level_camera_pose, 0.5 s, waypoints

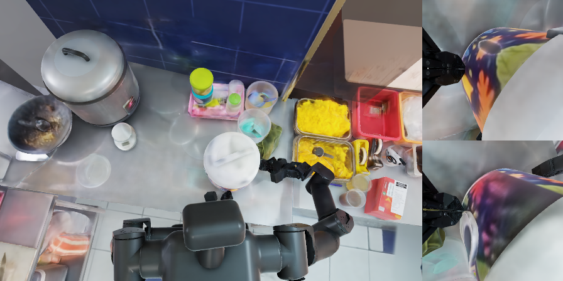R 255 1396 333, -66 69 29, -17 -52 84, 0. L 101 1389 178, 32 69 65, 90 -45 3, 0. Camera 1452, 1 95 31, 100 -1 0
R564849333434569529483448584000 L525847295532569565590455503000

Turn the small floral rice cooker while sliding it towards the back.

R561846331434568531488450585000 L521844299534568565590457498000
